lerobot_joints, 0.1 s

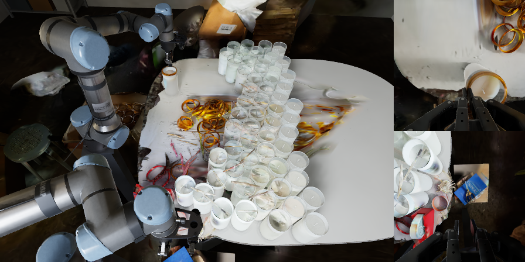R joints -70 -69 -116 -86 90 32, 362 -283 262, 0 0 -100, -21 -98 0, 26. L joints -35 -97 -105 -68 90 67, 406 625 172, 1 0 -100, -21 -98 0, 7. Camera 428 -445 1040, 7 57 -82, 99 -12 0
{"right_j1.pos": -69.5, "right_j2.pos": -68.5, "right_j3.pos": -115.6, "right_j4.pos": -85.8, "right_j5.pos": 90.1, "right_j6.pos": 32.5, "right_grip.pos": 30, "left_j1.pos": -34.8, "left_j2.pos": -97.2, "left_j3.pos": -104.5, "left_j4.pos": -68.2, "left_j5.pos": 89.9, "left_j6.pos": 67.0, "left_grip.pos": 8}

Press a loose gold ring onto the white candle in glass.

{"right_j1.pos": -69.5, "right_j2.pos": -68.5, "right_j3.pos": -115.6, "right_j4.pos": -85.8, "right_j5.pos": 90.1, "right_j6.pos": 32.5, "right_grip.pos": 30, "left_j1.pos": -34.7, "left_j2.pos": -97.9, "left_j3.pos": -103.9, "left_j4.pos": -69.2, "left_j5.pos": 89.7, "left_j6.pos": 67.1, "left_grip.pos": 23}
